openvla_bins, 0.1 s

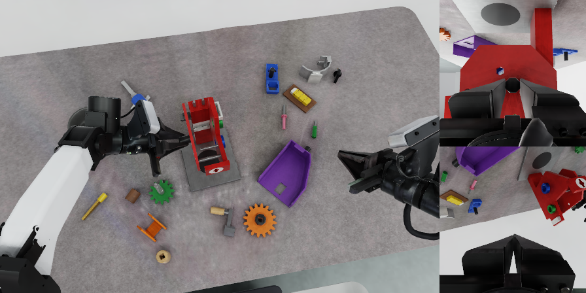R 225 17 520, -52 -35 78, -85 23 -47, 0. L -87 -14 666, 84 0 55, -25 -89 37, 18. Camera 748, 0 -39 -92

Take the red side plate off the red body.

128 128 128 128 128 128 0 127 128 128 128 128 128 0
